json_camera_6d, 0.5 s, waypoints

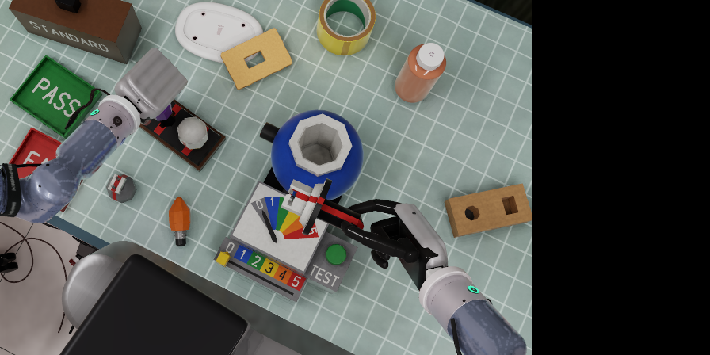R 104 52 824, -90 -43 9, 30 -46 84, 25, tips -13 72 144, -28 112 142, -27 76 81, -46 83 80, -63 89 75. L -178 -119 1067, -1 26 96, 61 -76 21, 35, tips 13 67 143, 28 118 142, 26 80 79, 43 81 74, 61 89 69. Camera 1109, 0 -22 -98
{"right": {"position": [0.104, 0.052, 0.824], "rotation": [0.319, -0.778, -0.541, 0.302, -0.458, 0.836], "gripper": 0.025, "thumb": [-0.013, 0.072, 0.144], "index": [-0.028, 0.112, 0.142], "middle": [-0.027, 0.076, 0.081], "ring": [-0.046, 0.083, 0.080], "little": [-0.063, 0.089, 0.075]}, "left": {"position": [-0.178, -0.119, 1.067], "rotation": [-0.789, -0.595, 0.153, 0.614, -0.760, 0.213], "gripper": 0.035, "thumb": [0.013, 0.067, 0.143], "index": [0.028, 0.118, 0.142], "middle": [0.026, 0.080, 0.079], "ring": [0.043, 0.081, 0.074], "little": [0.061, 0.089, 0.069]}}

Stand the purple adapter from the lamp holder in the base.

{"right": {"position": [0.104, 0.053, 0.824], "rotation": [0.319, -0.778, -0.541, 0.302, -0.458, 0.836], "gripper": 0.000, "thumb": [-0.013, 0.072, 0.145], "index": [-0.028, 0.112, 0.142], "middle": [-0.027, 0.076, 0.081], "ring": [-0.046, 0.083, 0.080], "little": [-0.063, 0.089, 0.075]}, "left": {"position": [-0.178, -0.114, 1.079], "rotation": [-0.788, -0.596, 0.156, 0.616, -0.757, 0.218], "gripper": 0.000, "thumb": [0.013, 0.066, 0.143], "index": [0.028, 0.117, 0.141], "middle": [0.026, 0.080, 0.079], "ring": [0.043, 0.081, 0.074], "little": [0.061, 0.089, 0.069]}}
